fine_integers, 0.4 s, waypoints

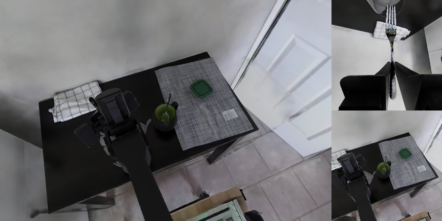R 470 103 254, 76 37 -54, -43 90 0, 6. Camera 150 0 768, 44 -15 -89, -33 -94 0
46980,10300,25392,-4802,21013,2617,597

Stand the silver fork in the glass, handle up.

47822,10342,20853,-4795,21010,2620,0
